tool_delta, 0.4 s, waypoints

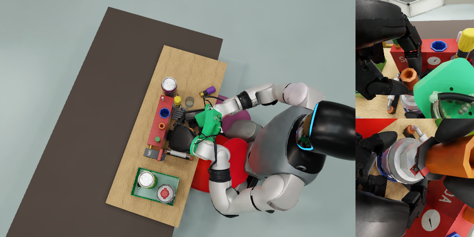R 33 1035 194, -21 49 -84, -97 -1 24, 63, tips -1 47 136, -4 122 128, -42 41 60. L 37 953 199, 16 97 20, 77 0 -64, 22, tips 5 -71 129, 1 -101 125, -42 -41 59. Camera 1110, 0 97 26, 100 0 0

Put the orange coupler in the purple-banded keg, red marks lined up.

R500500499499500501456t500500500m500500500 L499500504499501504478t500500500
